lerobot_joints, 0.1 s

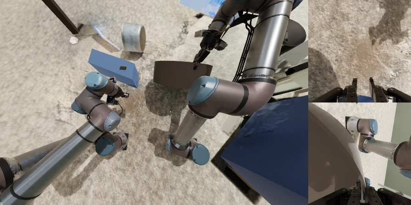R joints 77 -53 40 -16 -78 -98, 489 -221 396, -78 41 -47, -52 -2 85, 6. L joints 56 -114 129 -111 -87 -25, 356 239 208, 11 -2 -99, 14 99 0, 26. Camera 152 -31 837, 25 5 -97, 6 -100 -4
{"right_j1.pos": 76.7, "right_j2.pos": -53.1, "right_j3.pos": 40.3, "right_j4.pos": -15.6, "right_j5.pos": -78.0, "right_j6.pos": -97.8, "right_grip.pos": 6, "left_j1.pos": 56.5, "left_j2.pos": -114.1, "left_j3.pos": 129.3, "left_j4.pos": -110.8, "left_j5.pos": -87.4, "left_j6.pos": -24.8, "left_grip.pos": 30}

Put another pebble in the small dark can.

{"right_j1.pos": 76.7, "right_j2.pos": -52.9, "right_j3.pos": 40.4, "right_j4.pos": -15.9, "right_j5.pos": -77.8, "right_j6.pos": -97.8, "right_grip.pos": 0, "left_j1.pos": 43.6, "left_j2.pos": -102.7, "left_j3.pos": 128.4, "left_j4.pos": -121.5, "left_j5.pos": -87.9, "left_j6.pos": -19.1, "left_grip.pos": 30}
